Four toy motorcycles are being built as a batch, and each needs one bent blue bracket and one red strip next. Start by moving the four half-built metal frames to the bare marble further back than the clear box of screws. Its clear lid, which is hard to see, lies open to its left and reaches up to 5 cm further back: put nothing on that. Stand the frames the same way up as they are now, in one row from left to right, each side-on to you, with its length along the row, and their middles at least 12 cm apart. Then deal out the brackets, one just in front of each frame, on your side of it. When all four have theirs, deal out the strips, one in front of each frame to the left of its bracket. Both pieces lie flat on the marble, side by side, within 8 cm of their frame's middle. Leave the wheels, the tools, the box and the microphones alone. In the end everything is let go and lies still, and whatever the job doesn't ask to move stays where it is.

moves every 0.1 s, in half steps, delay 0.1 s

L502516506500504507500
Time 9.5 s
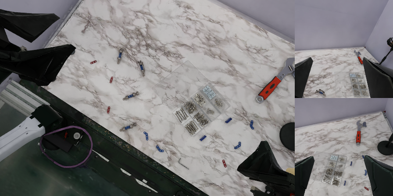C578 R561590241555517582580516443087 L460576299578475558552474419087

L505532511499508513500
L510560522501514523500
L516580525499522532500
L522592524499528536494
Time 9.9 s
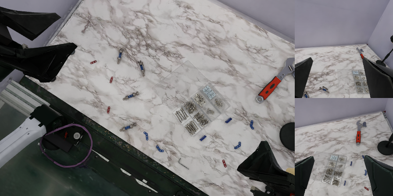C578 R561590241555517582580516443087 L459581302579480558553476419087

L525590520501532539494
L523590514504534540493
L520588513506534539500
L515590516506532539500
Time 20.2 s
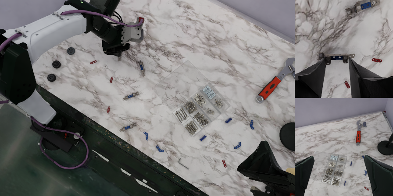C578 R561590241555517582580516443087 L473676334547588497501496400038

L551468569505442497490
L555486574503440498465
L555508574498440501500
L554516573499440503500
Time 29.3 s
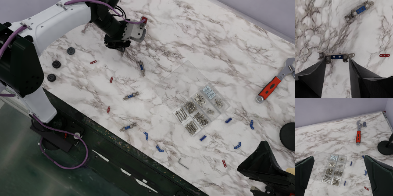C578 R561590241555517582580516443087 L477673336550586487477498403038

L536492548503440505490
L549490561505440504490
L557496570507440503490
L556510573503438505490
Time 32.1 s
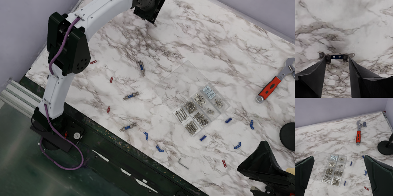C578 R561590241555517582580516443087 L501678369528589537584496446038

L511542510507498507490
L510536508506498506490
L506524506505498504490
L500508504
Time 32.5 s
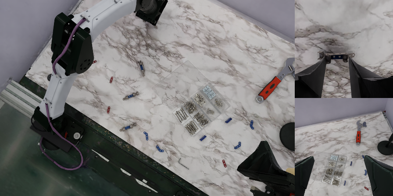C578 R561590241555517582580516443087 L503683369525589538584499446038

L497498507
L498496504
L497496499
L497498499
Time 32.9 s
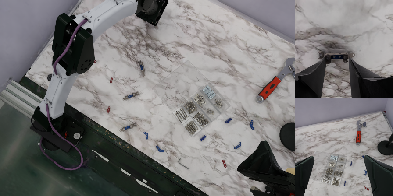C578 R561590241555517582580516443087 L503684370525588540585501447038

hold
hold
L501498497
L501498497
L501498497
hold
L501498497
hold
L501498497499502498520
L501498497499502498520
L501498497499502498520
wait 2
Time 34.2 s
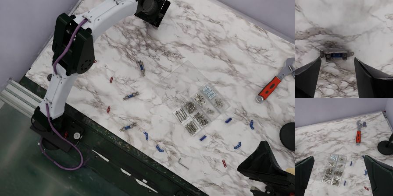C578 R561590241555517582580516443087 L503684370525588540585500447057

L499496498
L500494500
L501476502503506498500
L502458503505510497500
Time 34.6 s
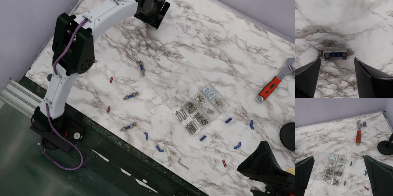C578 R561590241555517582580516443087 L503685369525589538584500446058

L500432493507520493500
L498408482511528491500
L491402460513534487500
L491406449515538483500
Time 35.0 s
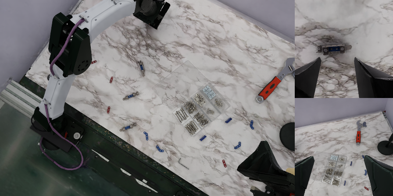C578 R561590241555517582580516443087 L502680366529589537580499440058

L492434439515538483500
L500456436517538482500
L503474434518536484500
L506480432518534484500
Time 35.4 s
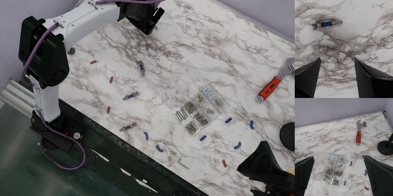C578 R561590241555517582580516443087 L497672355538586534570497429058

L514474432517534482500
L516470435519534481500
L511468436518534479500
L509472432519534481500
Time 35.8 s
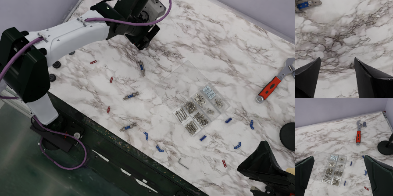C578 R561590241555517582580516443087 L494672340548583530558496418058

L508478431517532482500
L510482434515530483500
L512484456512524485500
L515490467512522485500
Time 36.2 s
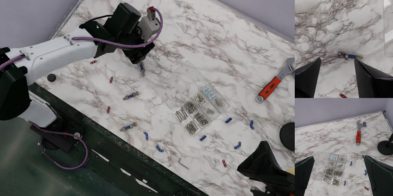C578 R561590241555517582580516443087 L492672329555579527548497412058

L513496475512520485500
L511502472511522488500
L513500475511522488500
L518492484511518488500
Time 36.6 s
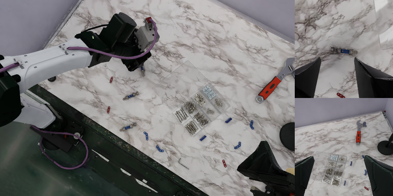C578 R561590241555517582580516443087 L491674323559577524541497409058

L518494491510516489500
L518498495510516489500
L517502496510516489500
L514506496508516490500
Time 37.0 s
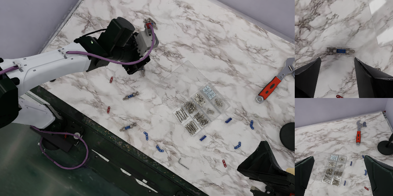C578 R561590241555517582580516443087 L491675321562575522535498406058

L515504498508516490500
L515496502508514490500
L517492504506510491500
L515492505506508494500
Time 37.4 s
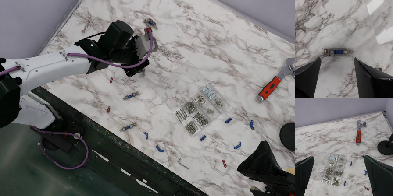C578 R561590241555517582580516443087 L492677320565574520530498405058

L512492504506506494500
L512494504504506495500
L512494504504504495500
L508494502504504495500
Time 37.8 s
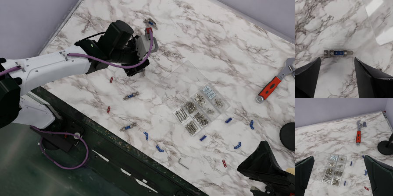C578 R561590241555517582580516443087 L492676320566572519529499404058

L507496503
hold
hold
hold
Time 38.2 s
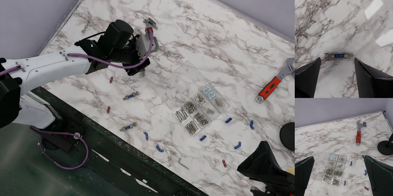C578 R561590241555517582580516443087 L494675320568571520527500404058

L499504498
L497504499
L497504499
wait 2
L499516498
L500528496499498503500
L500528496
L502530499
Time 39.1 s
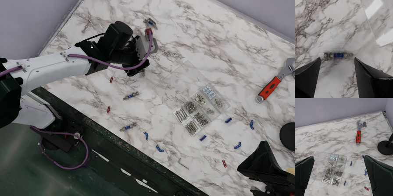C578 R561590241555517582580516443087 L493677320568571519527500404058

L502528503
L502530503
L502524503
L502522503
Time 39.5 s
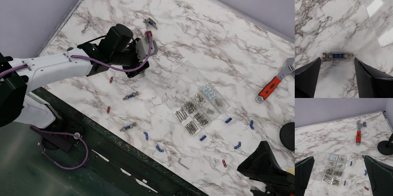C578 R561590241555517582580516443087 L493680320568571519527500404058

L502522503
L501526502
L501528502
L501522502
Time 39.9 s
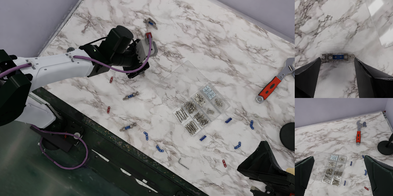C578 R561590241555517582580516443087 L493682320568571519527500404058

L502514503
L501510502
L499510503
L498510501
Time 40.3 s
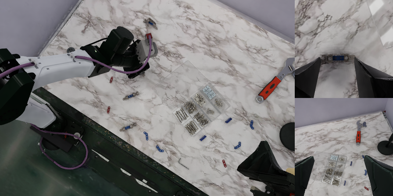C578 R561590241555517582580516443087 L493683320568570520527500404058

L498510501
L498510501
L498508501
L499504503
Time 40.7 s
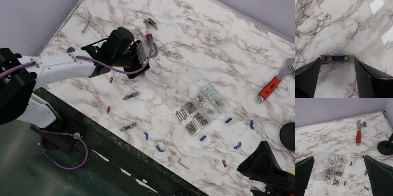C578 R561590241555517582580516443087 L493684320567571520527500404058

hold
hold
hold
L502498499499500498460
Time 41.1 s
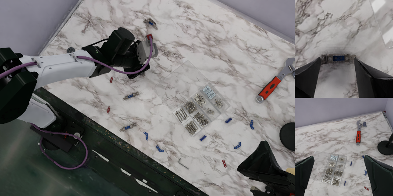C578 R561590241555517582580516443087 L493685320567572520528501404058

L502498499499500498460
L502498499499500498460
L500500500499500498462
L500500500500500500462
